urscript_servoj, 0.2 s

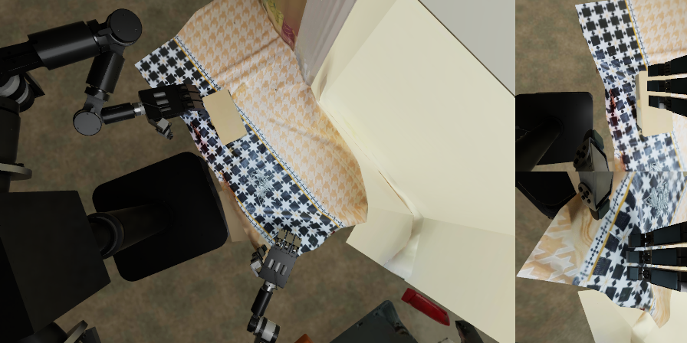R joints -58 30 6 -66 59 -48 1, 488 -288 40, 2 2 -100, -99 -10 -2, 65, tips -112 -56 137, -124 -130 135, -100 -150 137, -75 -168 131. L joints -158 -61 30 135 2 -126 64, 323 285 162, -37 -9 -92, 71 62 -34, 114, tips -113 42 144, -161 173 125, -135 195 125, -108 213 118. Camera 519 -35 1200, 2 4 -100, 93 -37 0
servoj([-1.0191, 0.5248, 0.1098, -1.1439, 1.0221, -0.8372, 0.0131]) # right
rq_move(109) # right
set_thumb([-0.112, -0.056, 0.137]) # right
set_index([-0.124, -0.130, 0.135]) # right
set_middle([-0.100, -0.150, 0.137]) # right
set_ring([-0.075, -0.168, 0.131]) # right
servoj([-2.7625, -1.0569, 0.5183, 2.3599, 0.0361, -2.2025, 1.1170]) # left
rq_move(0) # left
set_thumb([-0.113, 0.042, 0.144]) # left
set_index([-0.161, 0.173, 0.125]) # left
set_middle([-0.135, 0.195, 0.125]) # left
set_ring([-0.108, 0.213, 0.118]) # left

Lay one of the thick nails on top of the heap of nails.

servoj([-1.0445, 0.5746, 0.1247, -1.0451, 0.9886, -0.9316, 0.0531]) # right
rq_move(123) # right
set_thumb([-0.112, -0.057, 0.136]) # right
set_index([-0.120, -0.126, 0.135]) # right
set_middle([-0.095, -0.145, 0.137]) # right
set_ring([-0.071, -0.163, 0.130]) # right
servoj([-2.7651, -1.0536, 0.5030, 2.3599, 0.0284, -2.1943, 1.1320]) # left
set_ring([-0.108, 0.213, 0.117]) # left
